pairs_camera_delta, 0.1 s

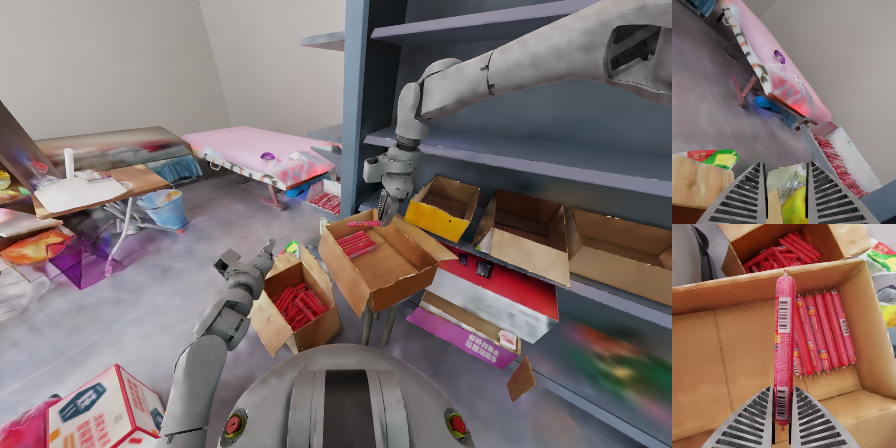R 150 -9 664, -10 77 63, -18 -64 75, 15. L -235 76 722, -3 -37 93, 65 -71 -27, 39. Base. Camera 987, 0 -81 -58

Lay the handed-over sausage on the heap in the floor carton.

R: position x=-9 y=-3 z=-2 rotation rx=+0.0 ry=+0.2 rz=+1.5 grip=-7 | L: position x=-2 y=+0 z=-1 rotation rx=-0.1 ry=-0.3 rz=-0.2 grip=+1 | base forward=+0 left=+0 turn_left=+0.0
